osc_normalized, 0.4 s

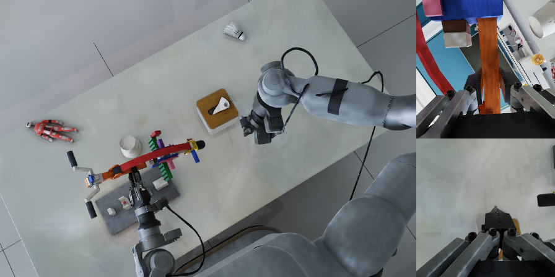R 361 -247 191, 0 24 -97, 28 93 23, 0. L 430 105 202, 99 -16 -1, 7 47 -88, 20. Camera 143 0 1365, 21 -12 -97, -48 -88 0

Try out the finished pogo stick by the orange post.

[0.000, 0.000, 0.000, 0.000, 0.000, 0.000, 1.00, -0.195, 0.140, -0.215, -0.434, 0.041, 0.057, 1.00]
